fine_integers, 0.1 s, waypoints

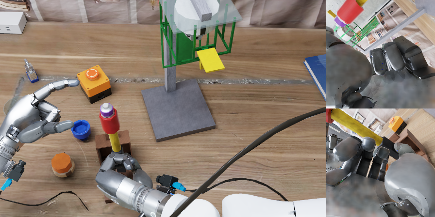R 429 137 129, 97 16 -18, 15 -99 -7, 17, tips -44 -147 236, -46 -177 238, -11 -127 172, 11 -127 167, 23 -134 139. L 445 214 282, 9 -99 -7, 99 9 -5, 89, tips -87 115 217, -89 224 216, -32 148 127, -13 150 125, 2 166 111. Camera -5 -6 892, 60 6 -80, 7 -100 -2
42911,13720,12869,-22964,-1066,-19117,1720,-4399,-14673,23614,-4610,-17705,23773,-1077,-12745,17234,1068,-12662,16654,2279,-13408,13950,44507,21393,28188,11653,13364,-11433,8902,-8713,11454,21698,-8851,22430,21590,-3222,14843,12745,-1281,15045,12502,188,16591,11137

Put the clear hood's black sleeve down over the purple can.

42900,13730,12860,-23052,-1199,-18959,0,-4414,-14652,23624,-4585,-17647,23756,-1076,-12745,17250,1070,-12662,16669,2279,-13408,13950,46396,25784,24628,11486,15033,-10634,9226,-8713,11454,21698,-8851,22430,21590,-3218,14835,12757,-1279,15041,12508,189,16587,11139
